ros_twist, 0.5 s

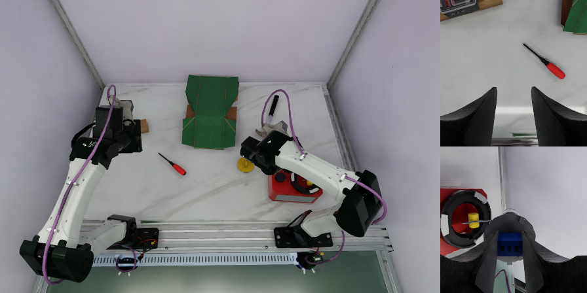R 202 -294 223, 53 -70 -48, -4 -59 81, 30. L 267 277 238, 70 0 -71, 0 -100 0, 44. Camera -184 -6 960, 51 -1 -86, -1 -100 0

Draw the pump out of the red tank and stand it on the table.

right_twist: {linear: {x: 0.000, y: -0.006, z: 0.023}, angular: {x: 0.05, y: 0.00, z: 0.01}}
right_gripper: {position: 0.000}
left_twist: {linear: {x: 0.000, y: 0.000, z: 0.000}, angular: {x: 0.00, y: 0.00, z: 0.00}}
left_gripper: {position: 0.043}
